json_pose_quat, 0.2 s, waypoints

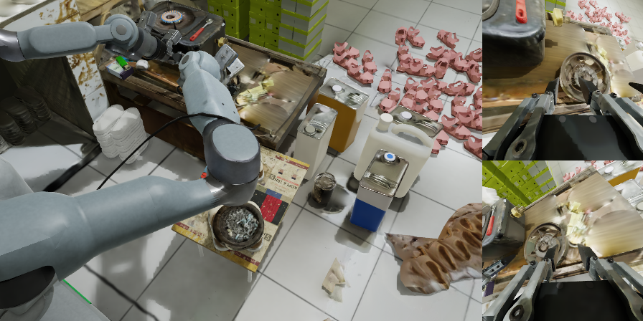R 752 -25 153, 67 17 -72, -12 -94 -33, 39. L 765 147 153, 67 -23 -71, -6 -96 26, 39. Camera 5 -572 927, 52 35 -78, 56 -83 0
{"right": {"position": [0.752, -0.025, 0.153], "rotation": [0.134, -0.921, 0.117, -0.347], "gripper": 0.039}, "left": {"position": [0.765, 0.147, 0.153], "rotation": [0.134, 0.923, 0.022, 0.359], "gripper": 0.039}}

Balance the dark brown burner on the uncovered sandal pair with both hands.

{"right": {"position": [0.764, -0.017, 0.144], "rotation": [0.131, -0.922, 0.112, -0.346], "gripper": 0.038}, "left": {"position": [0.776, 0.152, 0.146], "rotation": [0.134, 0.923, 0.023, 0.359], "gripper": 0.038}}
